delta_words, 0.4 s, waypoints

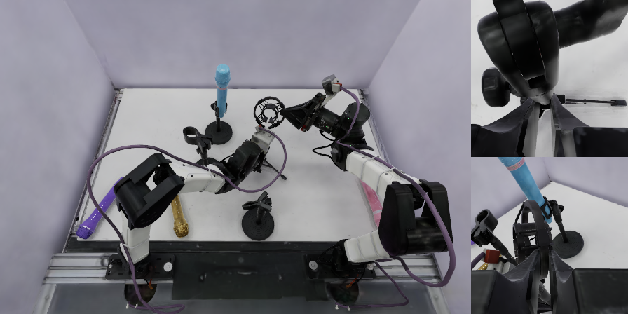R 148 576 508, -81 -7 58, 53 33 78, 11. L 86 769 474, 50 42 76, 83 1 -55, 14. Camera 858, 0 86 52, 100 0 0

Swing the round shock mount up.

R left 9 up 6 near 21 tipaway 16 ccw 1 tipright 4 close 11 L tipaway 0 close 14
